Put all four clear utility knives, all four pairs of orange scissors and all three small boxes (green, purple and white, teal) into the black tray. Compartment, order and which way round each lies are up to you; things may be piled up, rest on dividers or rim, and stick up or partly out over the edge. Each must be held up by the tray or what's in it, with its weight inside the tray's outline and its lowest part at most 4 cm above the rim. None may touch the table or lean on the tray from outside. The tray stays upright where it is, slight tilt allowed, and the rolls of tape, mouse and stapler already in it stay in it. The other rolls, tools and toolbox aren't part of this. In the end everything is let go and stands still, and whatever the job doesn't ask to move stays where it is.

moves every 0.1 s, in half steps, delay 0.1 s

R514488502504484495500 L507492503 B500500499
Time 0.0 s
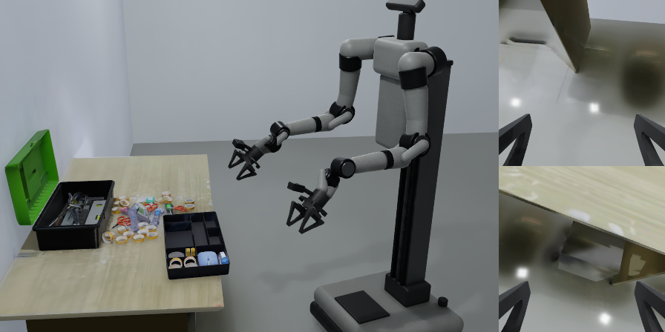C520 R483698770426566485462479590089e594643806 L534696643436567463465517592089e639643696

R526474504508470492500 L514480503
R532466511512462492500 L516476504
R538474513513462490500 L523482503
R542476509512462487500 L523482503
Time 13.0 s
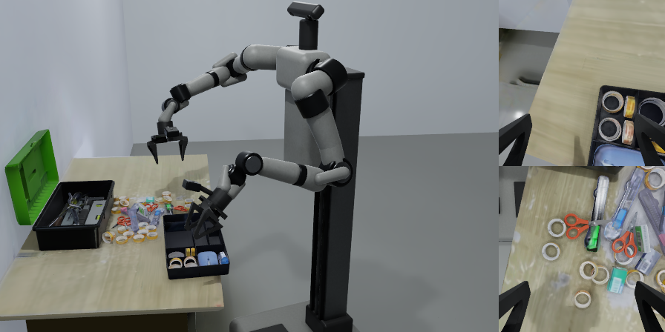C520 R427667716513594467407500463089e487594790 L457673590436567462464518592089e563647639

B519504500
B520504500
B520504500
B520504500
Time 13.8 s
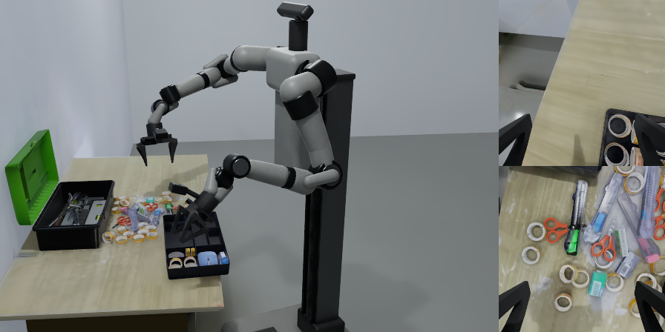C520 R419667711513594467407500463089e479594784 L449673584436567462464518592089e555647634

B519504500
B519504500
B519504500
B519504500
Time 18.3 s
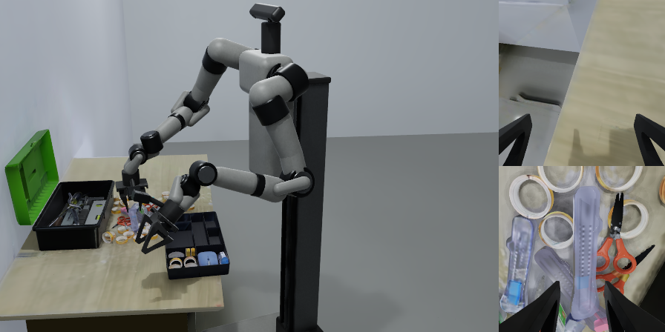C520 R402696677501600500404501471037e451618743 L428673571436567462464518592089e533647620

R501512498
R499506497
R496502498
hold
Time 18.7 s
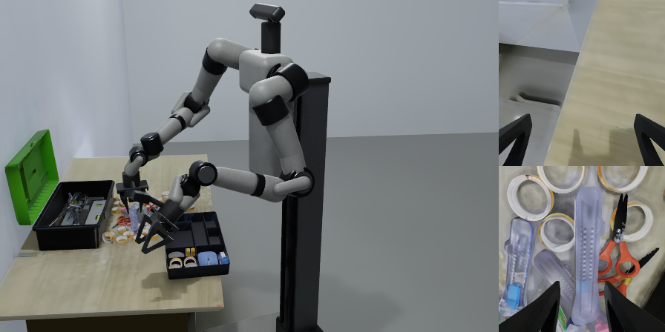C520 R402698677501600500404501471037e451619743 L428673571436567462464518592089e533647620

hold
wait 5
R499514497
R498526495
R502528496
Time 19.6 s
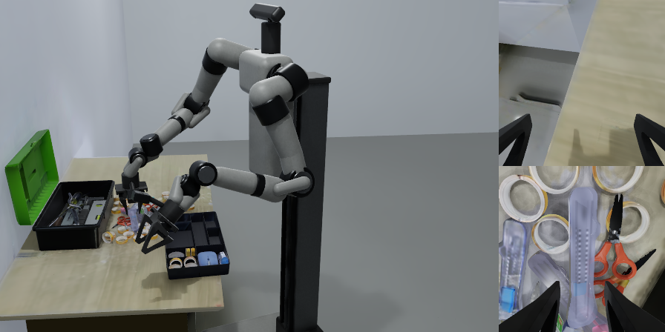C520 R401699677500600500404500471037e451620742 L428673571436567462464518592089e533647620

R502522496
R498514499
R500512500
R501506498499500502463
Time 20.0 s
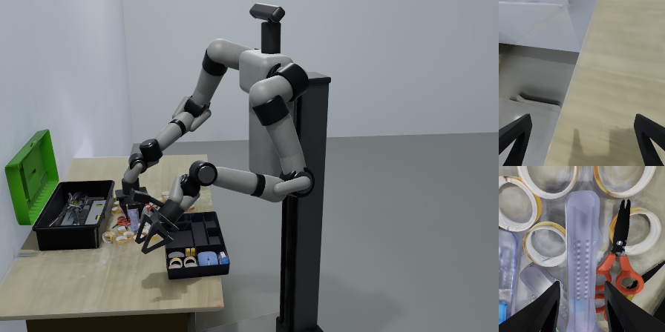C520 R401704676500600500404500471037e452622740 L428673571436567462464518592089e533647620

R501502498500500500463
R501498498500500500476
R503498499500500500476
R502498501500500500476
R500470500
R502440501
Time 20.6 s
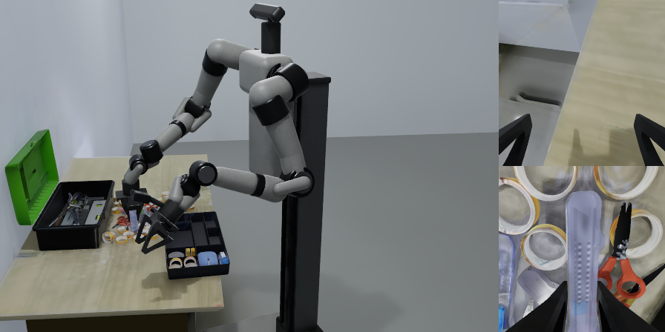C520 R401704675500600499404499471025e451620741 L428673571436567462464518592089e533647620

R500408500
R495396507
R498434506
R500476504
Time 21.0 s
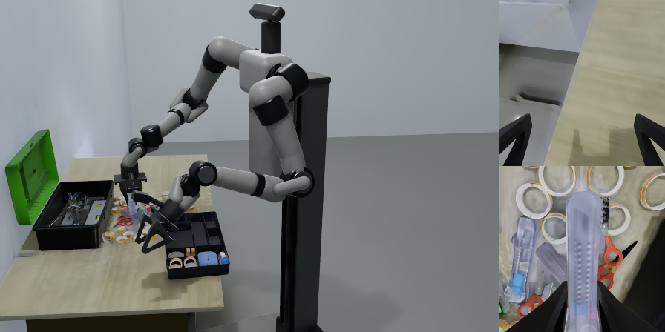C520 R400688675498600499405498470025e449615744 L428673571436567462464518592089e533647620

R509502504
R511504505
R509504504
R506502502
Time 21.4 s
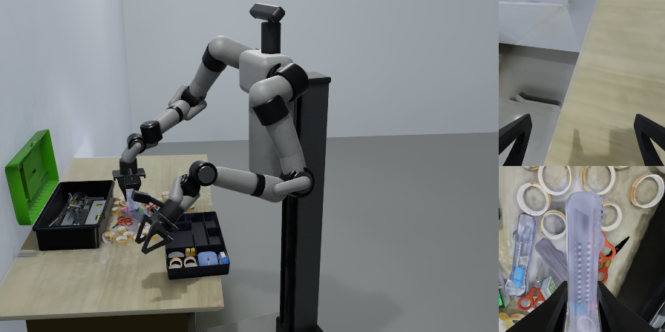C520 R400686675498600499405498470025e448614745 L428673571436567462464518592089e533647620

R504500502
hold
hold
hold
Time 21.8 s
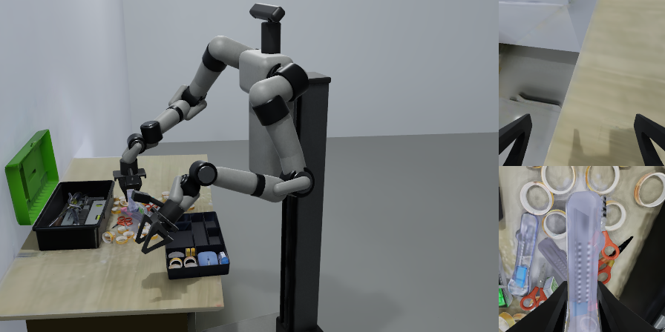C520 R401686675499600499404499470025e448614744 L428673571436567462464518592089e533647620

hold
R517500485
R536500470500502500490
R547498454498502499490
R543490442
R541488443497502503490
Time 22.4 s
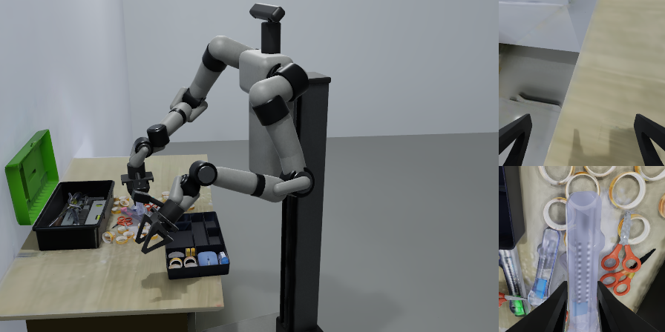C520 R410688671502600501404502473025e448615742 L428673571436567462464518592089e533647620

R542488446
R542488444498502504490e488500461
R541488443e487498458
R534488443496502505490
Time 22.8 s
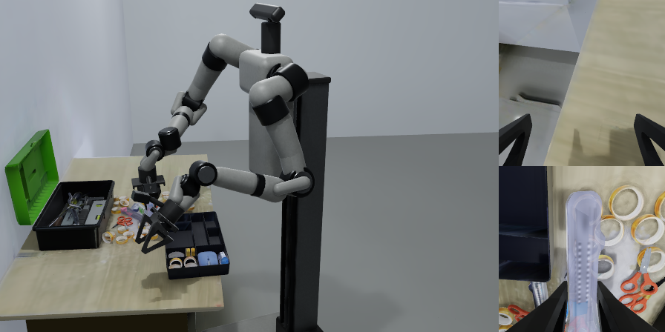C520 R420688663502600501403502475025e448617736 L428673571436567462464518592089e533647620

R534492449496504505490
R540494449
R539492447498502506490
R535490445498504506490
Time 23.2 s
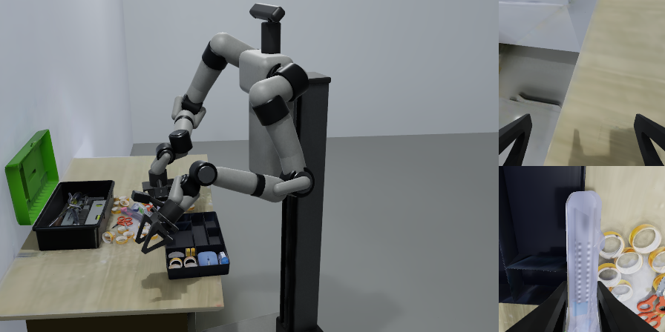C520 R431688653503600501403503478025e447618727 L428673571436567462464518592089e533647620

R535492445
R535502447
R533512451498502506490
R518528466498504504490
